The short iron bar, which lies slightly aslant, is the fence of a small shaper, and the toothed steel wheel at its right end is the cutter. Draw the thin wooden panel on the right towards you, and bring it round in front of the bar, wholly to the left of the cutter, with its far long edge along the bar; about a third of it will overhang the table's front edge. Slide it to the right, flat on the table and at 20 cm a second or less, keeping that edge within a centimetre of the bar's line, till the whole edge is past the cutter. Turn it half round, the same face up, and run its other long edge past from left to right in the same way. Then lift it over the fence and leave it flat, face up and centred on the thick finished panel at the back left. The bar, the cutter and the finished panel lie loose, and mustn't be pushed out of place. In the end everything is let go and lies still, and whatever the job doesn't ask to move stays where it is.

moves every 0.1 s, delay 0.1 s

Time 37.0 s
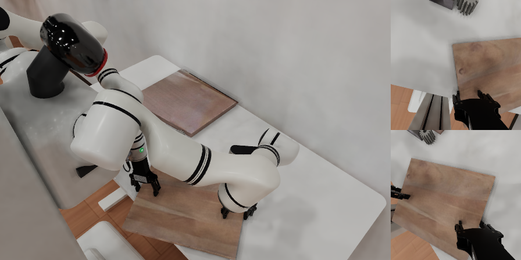C546 R533721374480598499598520504060e525622331 L464721396511597478590481461062e425622454

R459498514501506505500 L489494523498507496500
R460498514502505505500 L489495521498505497500e471501521
R460498514502505505500 L490495521498505497500e468503519
R458498516502505505500 L488495521497505496500
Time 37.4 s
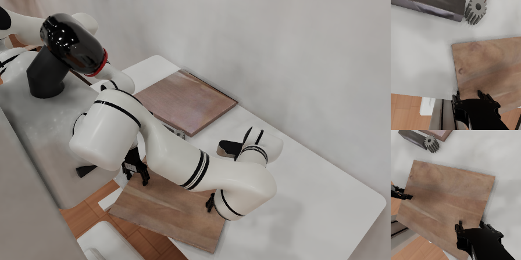C546 R521720377477597502597523494060e523624329 L455721406508597477585481451062e416620463

R459498517502504505500 L489495520497504497500
R460497518502504505500 L489495519498504497500
R459497520502505504500e487516503 L489494519498504496500e467498513
R459497521503504504500e486517504 L488494519498504496500e464500510
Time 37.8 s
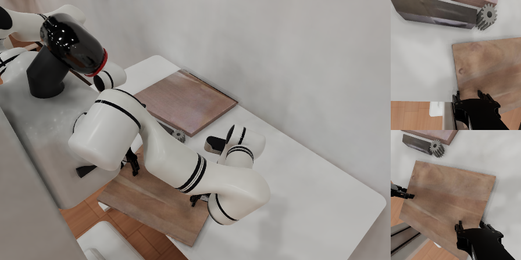C546 R507720382475597503595526485060e519628329 L444720418506597476580481443062e404617470

R457497523503504504500 L487496519498502497500
R457496524503504504500 L487495520498503497500
R458496523503502504500 L488495519498503496500
R459496524503502503500 L487495518498502496500e467495504
